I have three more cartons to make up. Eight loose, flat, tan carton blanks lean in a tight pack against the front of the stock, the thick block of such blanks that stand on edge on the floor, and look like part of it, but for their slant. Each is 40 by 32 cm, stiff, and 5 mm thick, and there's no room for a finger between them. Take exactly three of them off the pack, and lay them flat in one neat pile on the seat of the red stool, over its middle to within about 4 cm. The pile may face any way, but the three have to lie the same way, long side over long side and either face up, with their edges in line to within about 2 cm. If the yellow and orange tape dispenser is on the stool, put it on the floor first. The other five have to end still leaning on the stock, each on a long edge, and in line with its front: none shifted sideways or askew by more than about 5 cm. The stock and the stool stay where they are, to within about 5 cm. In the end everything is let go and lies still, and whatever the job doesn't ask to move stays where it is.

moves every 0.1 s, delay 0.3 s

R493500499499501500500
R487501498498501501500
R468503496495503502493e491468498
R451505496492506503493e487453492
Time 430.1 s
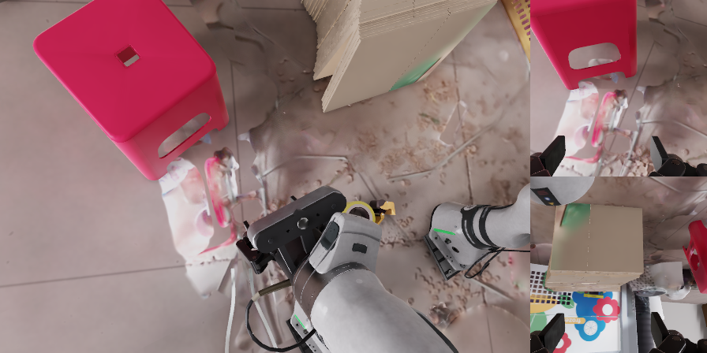C580 R656597255462556574410499455090e760619264 L520633245479588543590500544088e606584121

R433509500488510504487
R421513505486513505493
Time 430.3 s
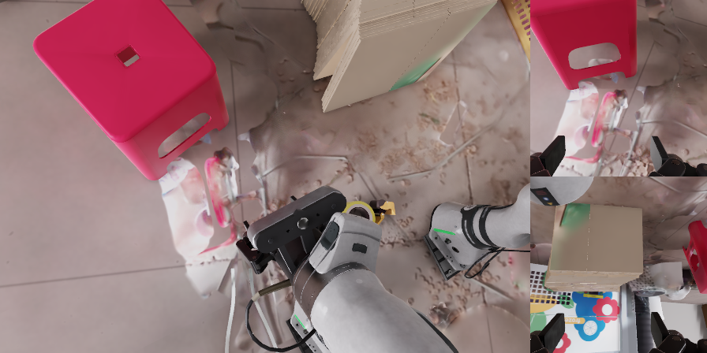C580 R654597254462556573411498455088e760618264 L520633245479588543590500544088e606584121

R417517515484517506487
R418519525482520507493
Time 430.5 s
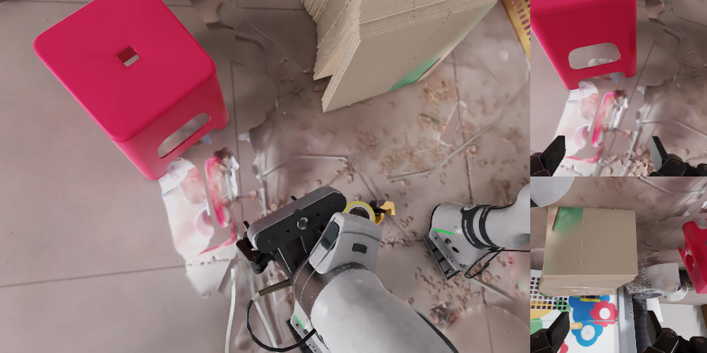C580 R644599254462560570410492458078e757610263 L520633245479588543590500544088e606584121

R425521537481522508487
R430521546480524510493
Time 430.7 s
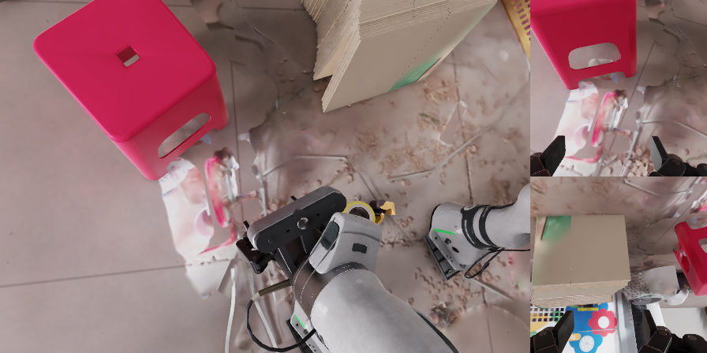C580 R632603256464564568408485465071e755601260 L520633245479588543590500544088e606584121

R439522556480525511488
R447523562481526513494
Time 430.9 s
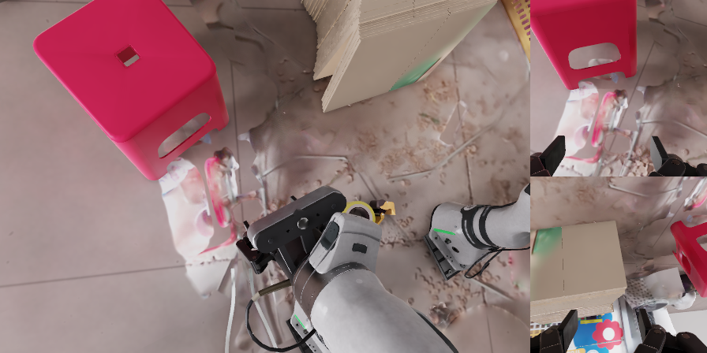C580 R621607261468569564405479476063e751593257 L520633245479588543590500544088e606584121

R457524569482527514490
R465524573483527514495
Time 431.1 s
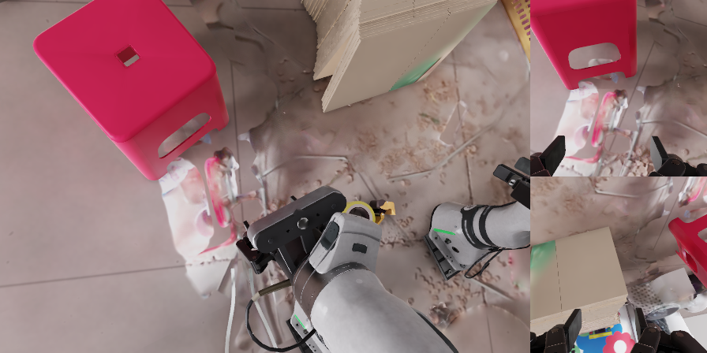C580 R614611267471573561405474486059e748587255 L520633245479588543590500544088e606584121

R476525578485527515493
R484525581486528516500
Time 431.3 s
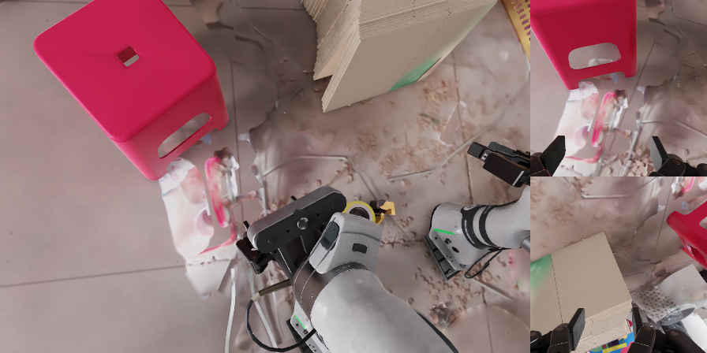C580 R608615276473577558406467500054e744583253 L520633245479588543590500544088e606584121

R494526582488528516500
R501527582489528516500
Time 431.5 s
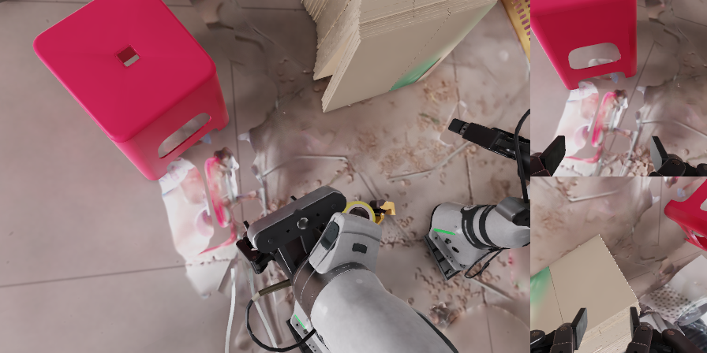C580 R605620287475580554409461516049e741579252 L520633245479588543590500544088e606584121

R509528582491528516500
R515529581492528516500
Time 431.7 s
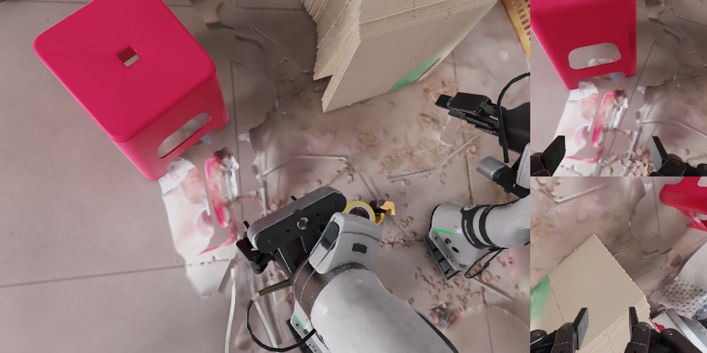C580 R604626302477583551417455534047e739577251 L520633245479588543590500544088e606584121

R523530578494527515500
R528530576495526515500
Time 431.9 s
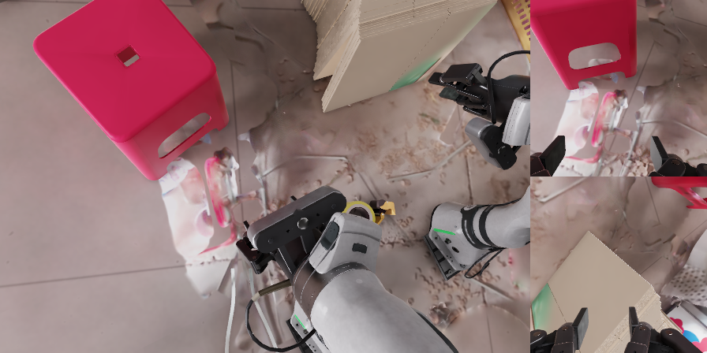C580 R606630313477583550427452548047e738576250 L520633245479588543590500544088e606584121

R532530570496525514500
R535529566497524513500
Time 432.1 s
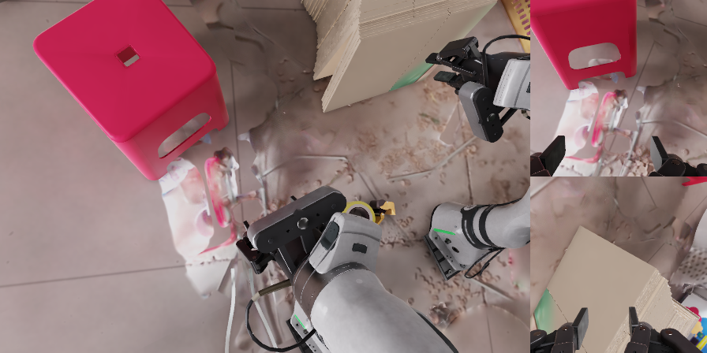C580 R609634322478584550435449556047e738576250 L520633245479588543590500544088e606584121

R533526557498521511500
R531524550499519510500
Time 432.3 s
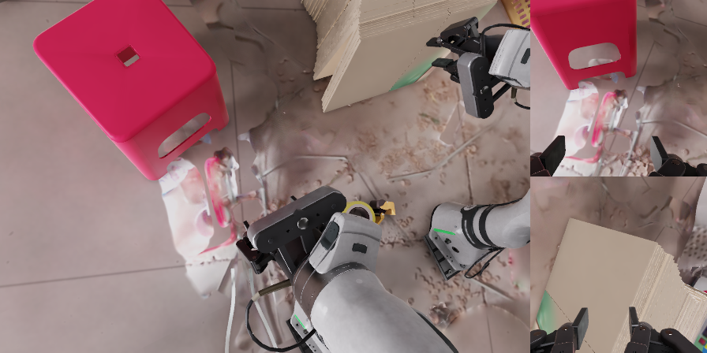C580 R615639332479584550446447565047e737576249 L520633245479588543590500544088e606584121

R525518540500515508500
R520514532501512507500
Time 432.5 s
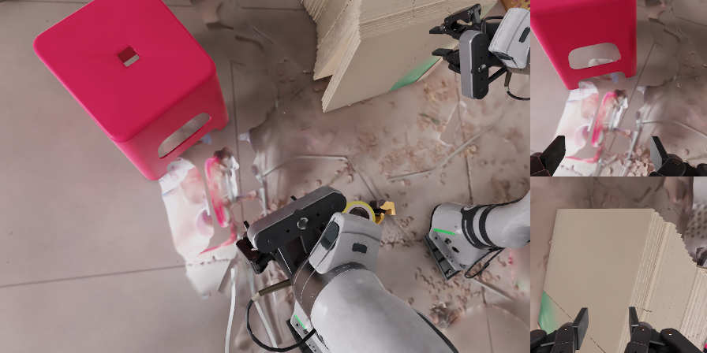C580 R621644341480584551456446572047e737575249 L520633245479588543590500544088e606584121

R513508523501509505500
R508504517501506504500
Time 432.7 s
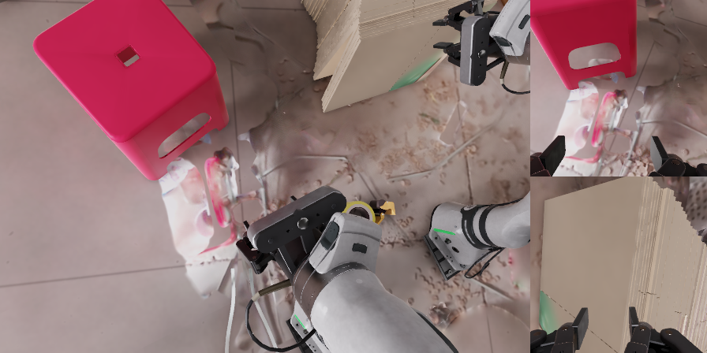C580 R626648346481583552465445576047e737575248 L520633245479588543590500544088e606584121

R504501512501504503500
R502499510502502502500
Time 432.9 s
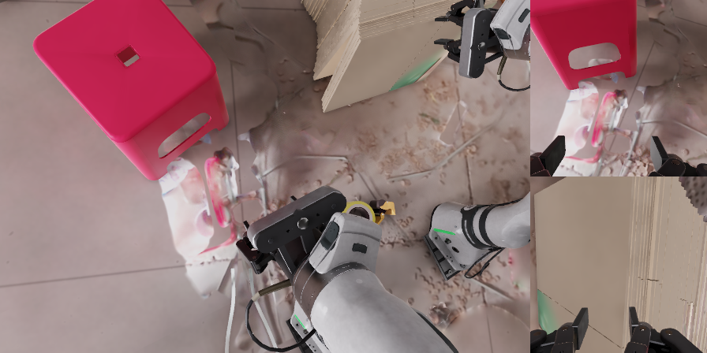C580 R628650350481583553470444577047e737575248 L520633245479588543590500544088e606584121

R501498508
R501498508
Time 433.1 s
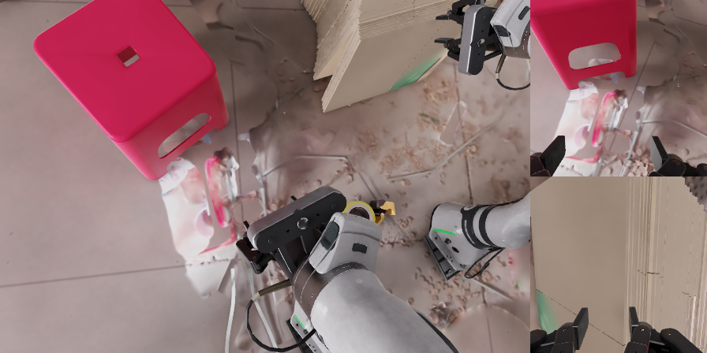C580 R629651351482583553472444578047e736575248 L520633245479588543590500544088e606584121

R501498507
R501498507
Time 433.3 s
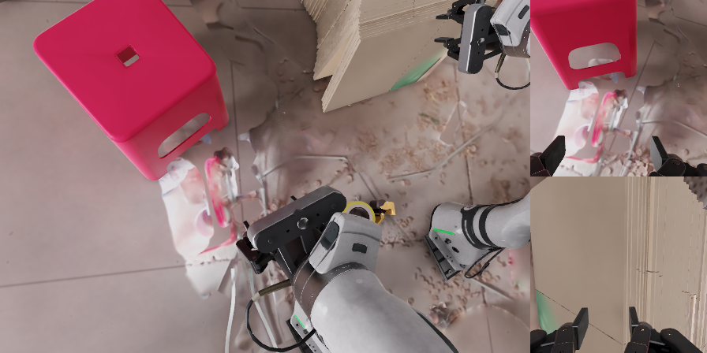C580 R629651351482583553472444578047e736574248 L520633245479588543590500544088e606584121

R501498506
R500499504
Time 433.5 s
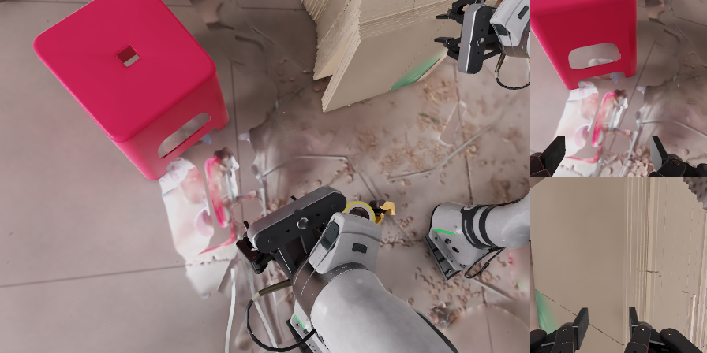C580 R629651351482583553472444578047e736574248 L520633245479588543590500544088e606584121

R500499502
hold
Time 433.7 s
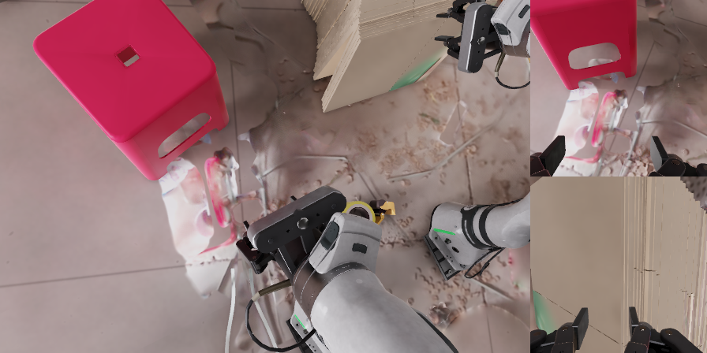C580 R629651352481582554473443577047e736574248 L520633245479588543590500544088e606584121

hold
hold
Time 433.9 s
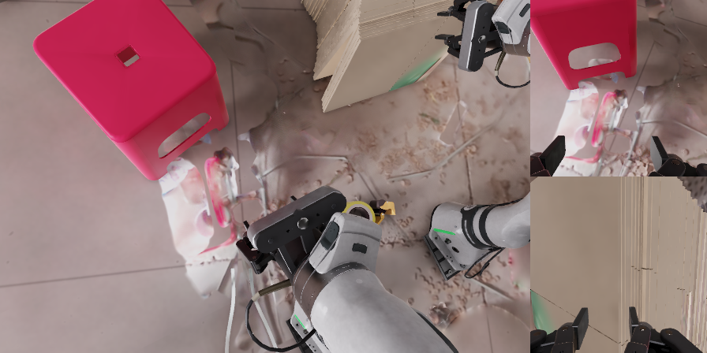C580 R629650353481582554473442577047e736574248 L520633245479588543590500544088e606584121

hold
R499502500
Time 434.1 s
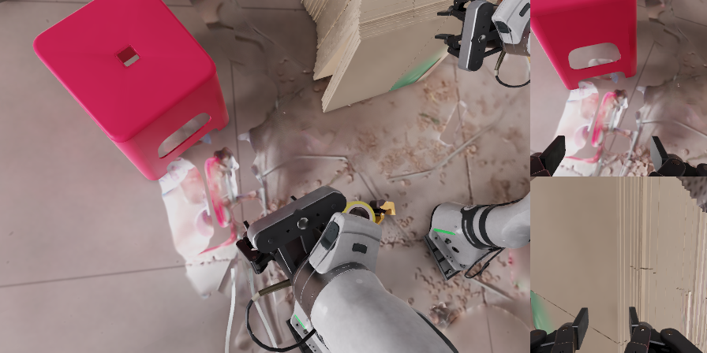C580 R629650353481582554473442577047e736574248 L520633245479588543590500544088e606584121

R499503501
R497507503
R496511504
R495512504
R494512504
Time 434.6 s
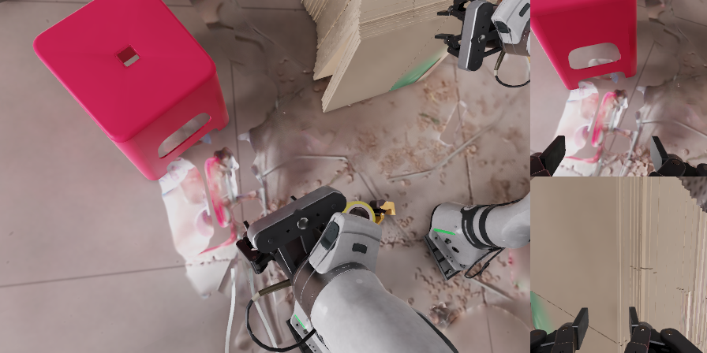C580 R630651353481582555473442577047e735574248 L520633245479588543590500544088e606584121

R494509504
R494507504
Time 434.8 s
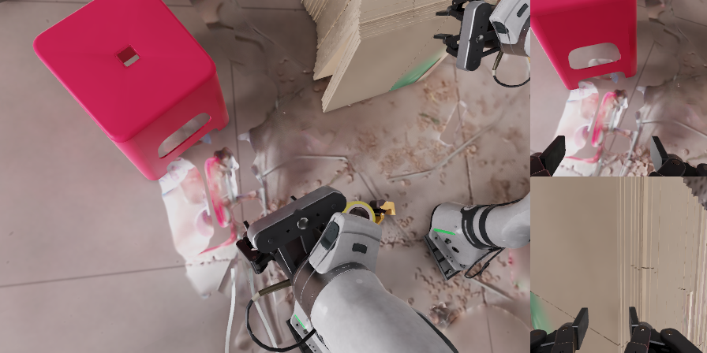C580 R630653354481582555474442577047e734573249 L520633245479588543590500544088e606584121

R495505504
R495505504
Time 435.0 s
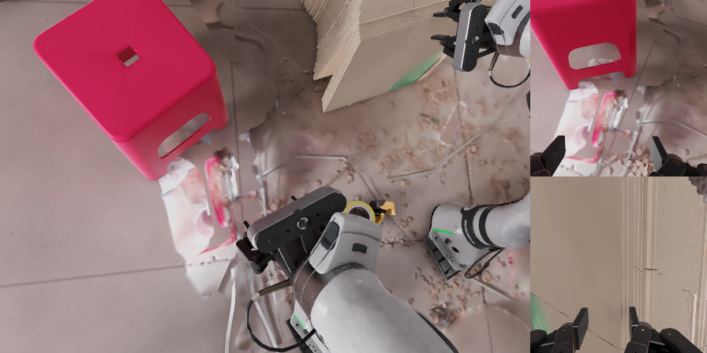C580 R629655354481582554473442577047e733573250 L520633245479588543590500544088e606584121

R495505504
R495505504
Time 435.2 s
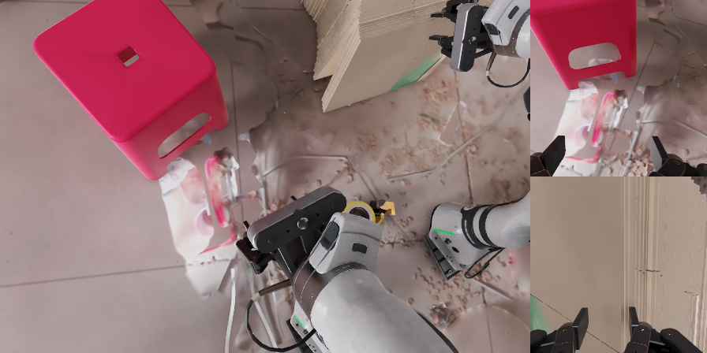C580 R629655355481582555473442577047e732572250 L520633245479588543590500544088e606584121

R495505503
R496506502
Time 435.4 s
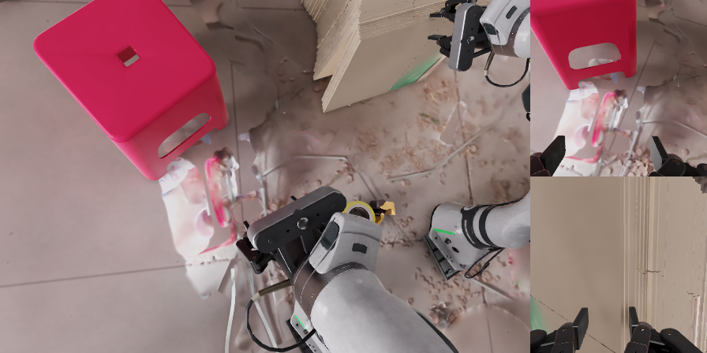C580 R629656355481582555473442577047e732572251 L520633245479588543590500544088e606584121

R496507500
R497507499
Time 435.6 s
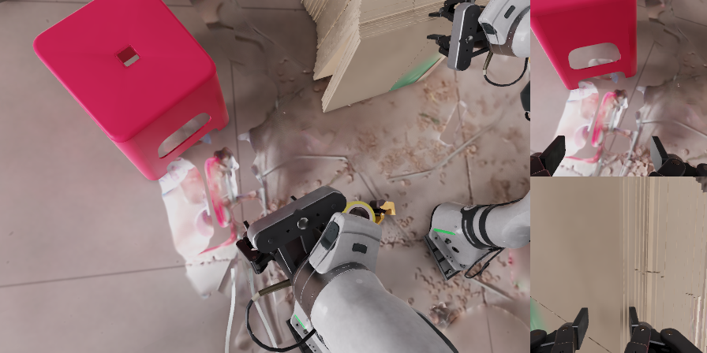C580 R629656356481582555474442577047e731572251 L520633245479588543590500544088e606584121

R497507499
R497507499
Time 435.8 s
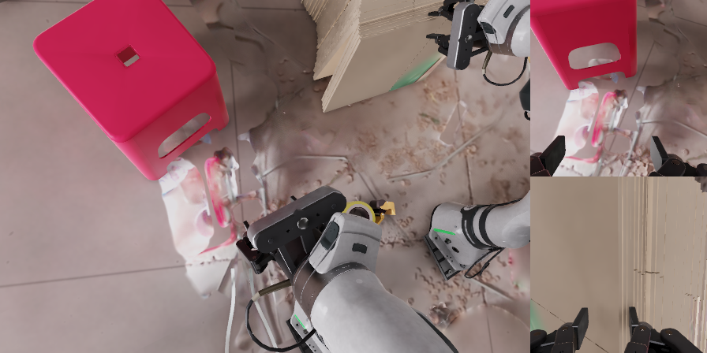C580 R628656356481581555474442577047e731572251 L520633245479588543590500544088e606584121

R497507499
R497507499
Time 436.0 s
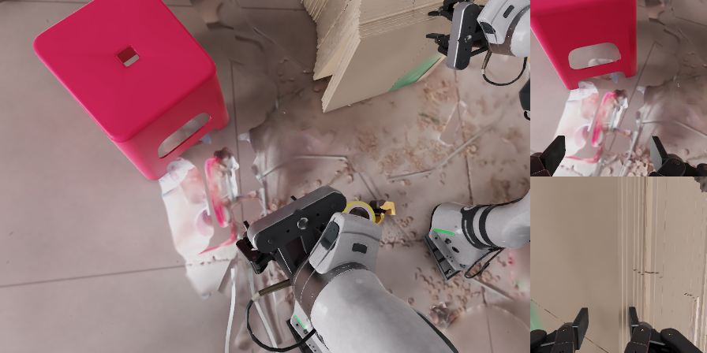C580 R628656356481581555474442577047e731572251 L520633245479588543590500544088e606584121

R497507498
R497507498
R497507498
R497507498
R497507498
R497507498
R497507498
R497507498
R497507498
R498507497
R498507496
R499506493
R501506489
R503504483
R505503477
R508502471
R510501466
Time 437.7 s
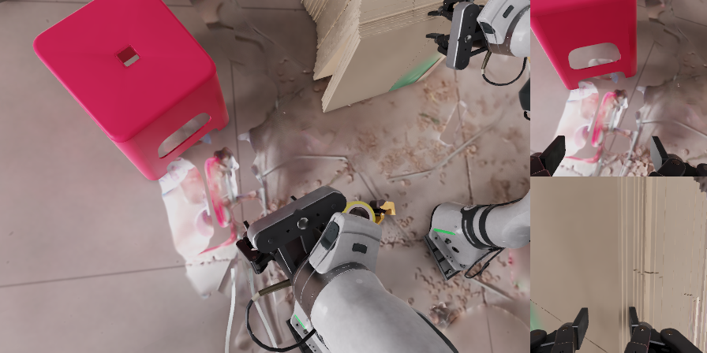C580 R628656356481581556474441577047e731572251 L520633245479588543590500544088e606584121

R511501461
R513501458
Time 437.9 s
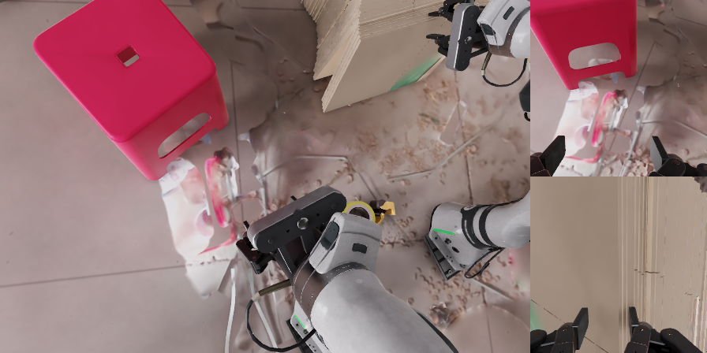C580 R629656355481581556474441576047e732572249 L520633245479588543590500544088e606584121

R514502455
R515502453
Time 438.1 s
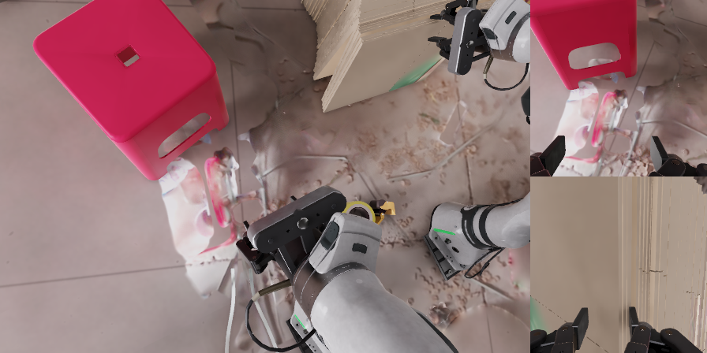C580 R630655353481581556474441576047e733572248 L520633245479588543590500544088e606584121

R516503451
R517504449
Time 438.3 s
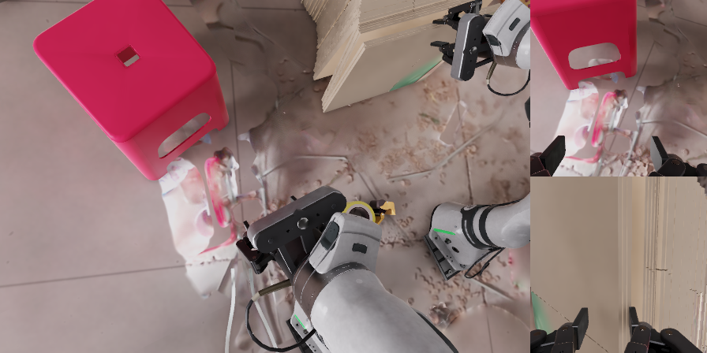C580 R631655349481581556474441576047e736573245 L520633245479588543590500544088e606584121

R516503455
R515501461
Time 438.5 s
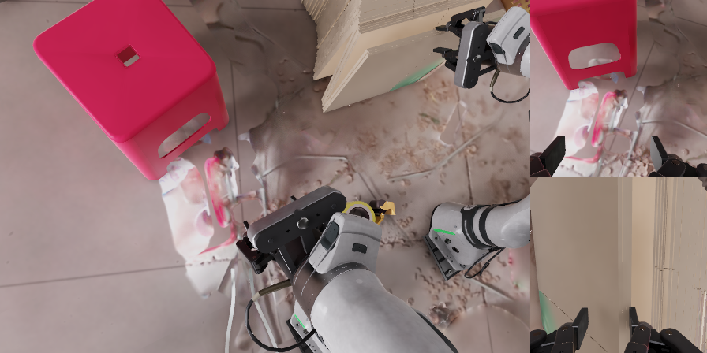C580 R632655344481581556473441576047e739575242 L520633245479588543590500544088e606584121

R513498472
R510496481
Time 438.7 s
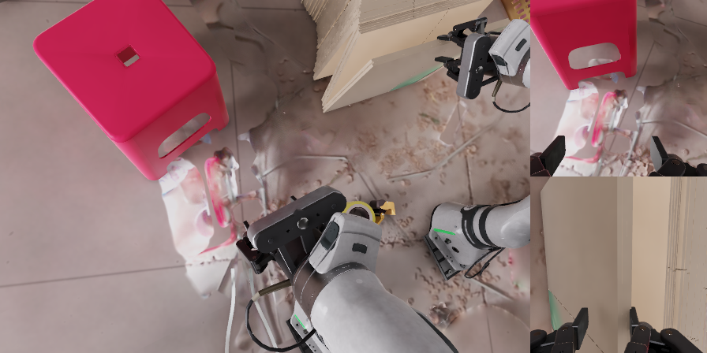C580 R633656338481581555473441576047e742577239 L520633245479588543590500544088e606584121

R509494485498501500512
R508492487499501500512
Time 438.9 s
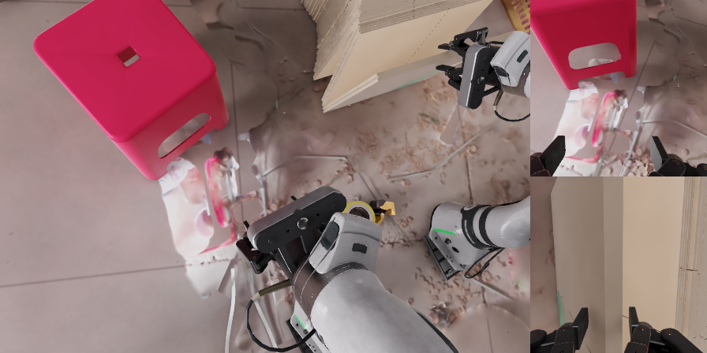C580 R634657334481581555473442577047e745579236 L520633245479588543590500544088e606584121

R508492487499501499515
R508492487499500499506
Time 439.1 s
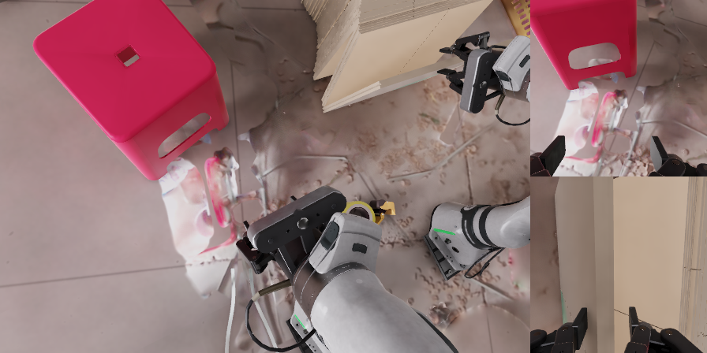C580 R635657334480581555473442577049e746580236 L520633245479588543590500544088e606584121

R508494488499500499505
R508495489
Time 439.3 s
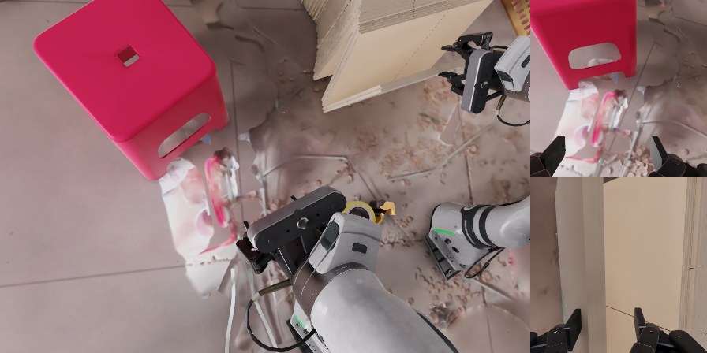C580 R635656333481581555474441577062e747581235 L520633245479588543590500544088e606584121

R508496490
R508496490
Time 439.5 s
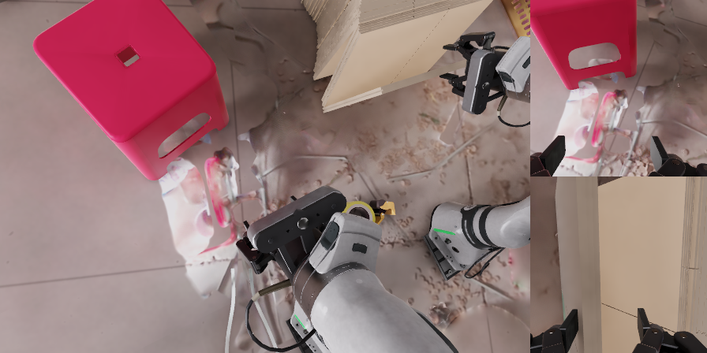C580 R635655333481581555474441577065e747581235 L520633245479588543590500544088e606584121

R507496490
R506496492
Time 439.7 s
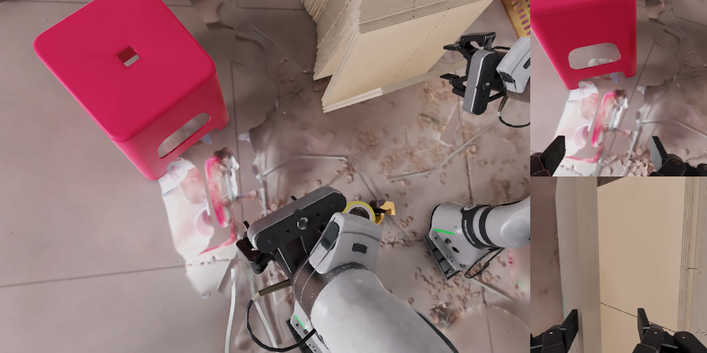C580 R635655333481581555474441577065e747581235 L520633245479588543590500544088e606584121

R505497494
R503499497
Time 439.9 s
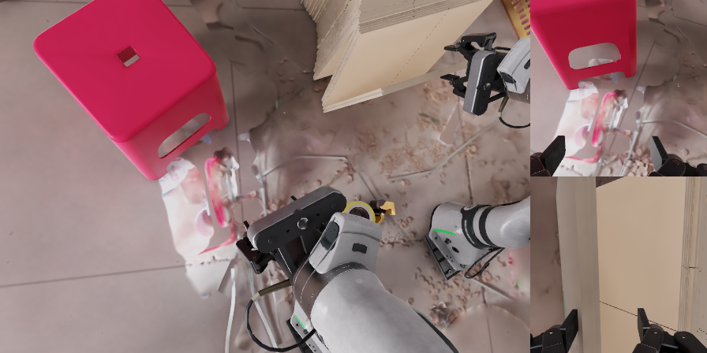C580 R635655332481581555474442577065e748582234 L520633245479588543590500544088e606584121

hold
hold
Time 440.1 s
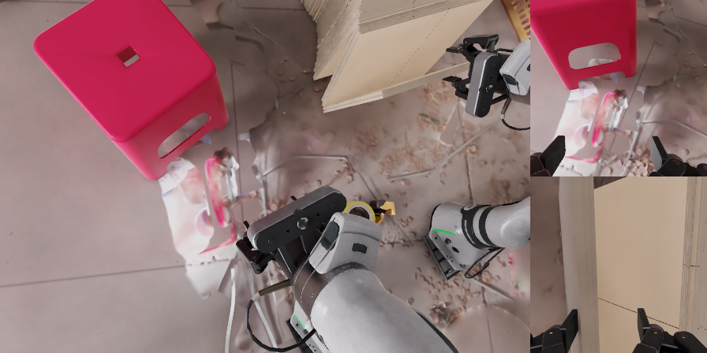C580 R636654330481582555474442577065e749583233 L520633245479588543590500544088e606584121

hold
R499501502
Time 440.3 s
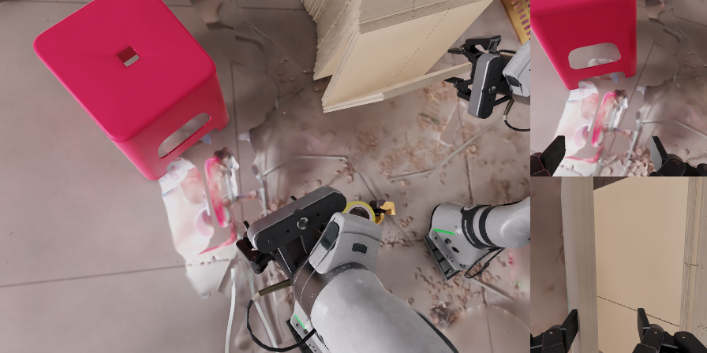C580 R637654330481582555473442577065e750584232 L520633245479588543590500544088e606584121

R499501502
R499501502
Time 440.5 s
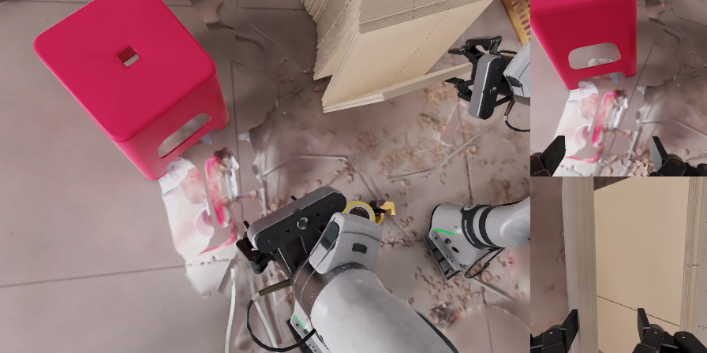C580 R637654330481582554473442577065e750584232 L520633245479588543590500544088e606584121

R499501502
R499501502
R499501502
R499501502
R498501503497501499500
R498502504494501498500
R496503508487500495492
R494504512481500492492
R492504516476500490488
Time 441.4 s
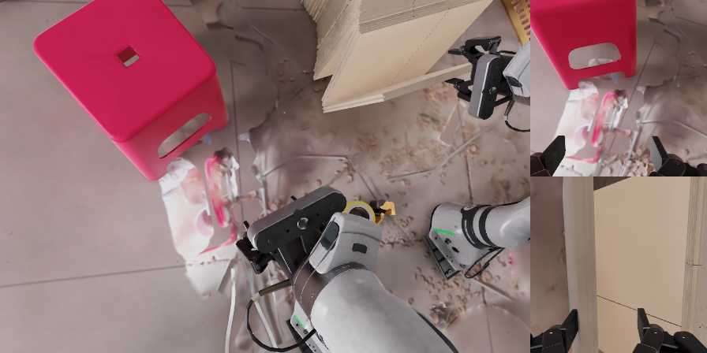C580 R637655330481583553473444578065e750584233 L520633245479588543590500544088e606584121

R490504519473500489494
R489504521473500489489
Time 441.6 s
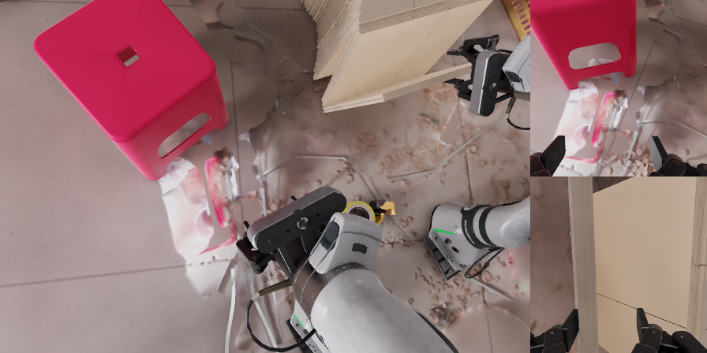C580 R637656329484588545472452583056e748582237 L520633245479588543590500544088e606584121

R490503522474500488494
R492502520480500490494
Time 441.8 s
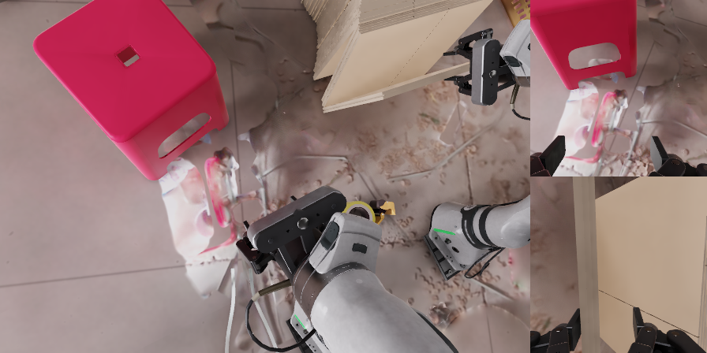C580 R636657330487594532470465589050e744580243 L520633245479588543590500544088e606584121

R495500518486500491500
R498498514492500494460
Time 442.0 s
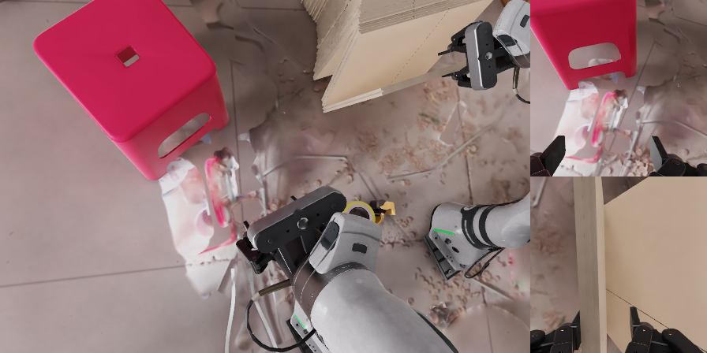C580 R635658332491598517468481593044e738577251 L520633245479588543590500544088e606584121

R500498509496501496460
R502498506498501497460
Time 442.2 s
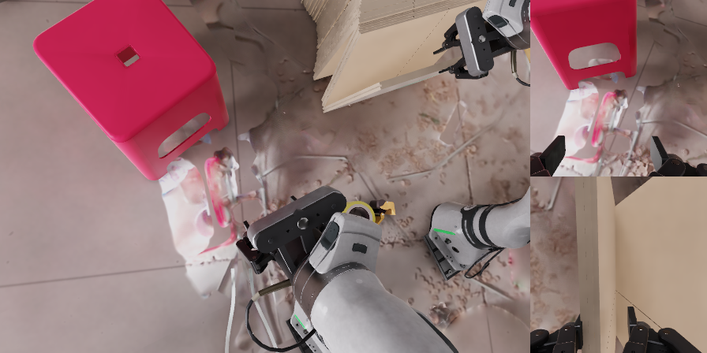C580 R633658334495600508467490594043e733575256 L520633245479588543590500544088e606584121

R502499504499501498471
R502500503499501499481
